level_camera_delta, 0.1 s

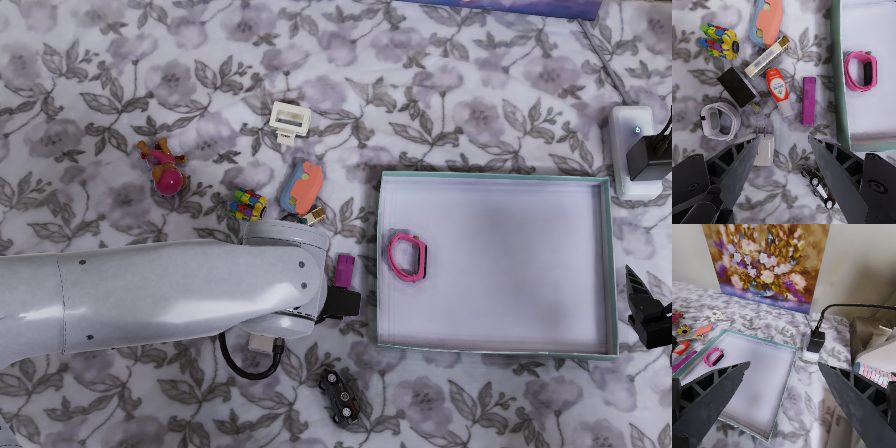R 347 885 254, -20 56 80, 97 -2 26, 78. L -42 1022 236, 2 99 13, 99 -1 -13, 56. Camera 1091, 0 95 32, 100 0 0

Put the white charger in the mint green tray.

L482501494500501500501
